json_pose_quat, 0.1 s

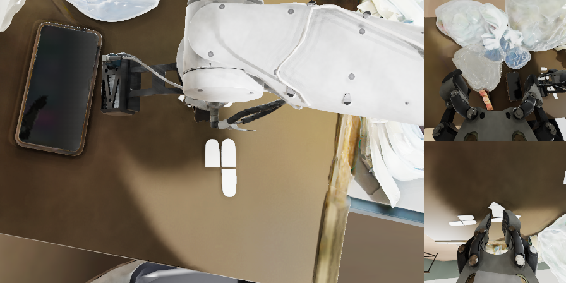R 382 67 26, 7 -6 -100, 100 -3 8, 24. L 455 342 250, 77 -22 -59, -27 -96 1, 120. Camera 157 214 880, 18 -18 -97, -3 -98 18
{"right": {"position": [0.382, 0.067, 0.026], "rotation": [0.046, 0.717, 0.695, 0.007], "gripper": 0.024}, "left": {"position": [0.455, 0.342, 0.250], "rotation": [0.066, 0.884, -0.119, 0.447], "gripper": 0.120}}

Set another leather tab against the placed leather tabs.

{"right": {"position": [0.382, 0.067, 0.018], "rotation": [0.043, 0.718, 0.695, 0.000], "gripper": 0.025}}
